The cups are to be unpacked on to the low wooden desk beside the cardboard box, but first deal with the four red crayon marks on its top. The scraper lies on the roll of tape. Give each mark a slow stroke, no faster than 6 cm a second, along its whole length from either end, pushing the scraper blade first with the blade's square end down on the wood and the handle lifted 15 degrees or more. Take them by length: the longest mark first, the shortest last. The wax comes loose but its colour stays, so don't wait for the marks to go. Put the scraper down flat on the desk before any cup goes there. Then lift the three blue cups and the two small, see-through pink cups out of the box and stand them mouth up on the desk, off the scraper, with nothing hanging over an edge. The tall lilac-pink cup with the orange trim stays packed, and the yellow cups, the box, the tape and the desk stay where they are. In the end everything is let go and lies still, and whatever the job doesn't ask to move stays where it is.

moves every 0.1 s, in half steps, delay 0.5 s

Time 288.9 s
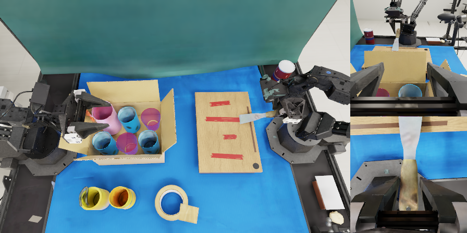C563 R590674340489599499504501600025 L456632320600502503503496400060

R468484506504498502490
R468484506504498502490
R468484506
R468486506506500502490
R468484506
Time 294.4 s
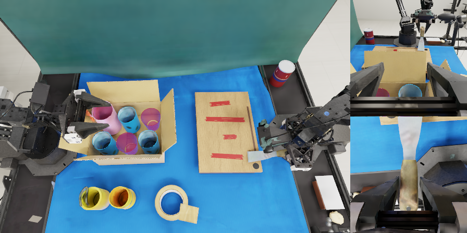C563 R591671302510600499506500600025 L456632320600502503503496400060

R498496500
hold
hold
hold
hold
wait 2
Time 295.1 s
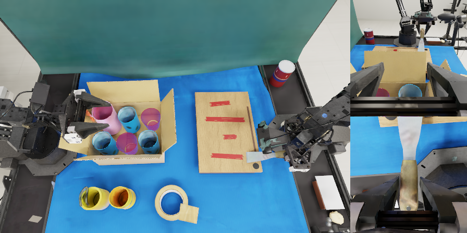C563 R591673302509600499506501600025 L456632320600502503503496400060

hold
R492500500
R484500501
R478498501500500498490
R472496500
R470494500
R470494498498500500490
R470494498
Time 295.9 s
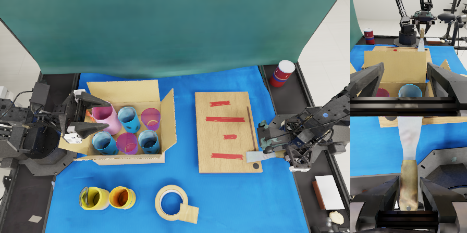C563 R590673302508600499506501600025 L456632320600502503503496400060

R468494498498500500490
R468492498
R468492498498500500490
R468492498
R470492498498500498490
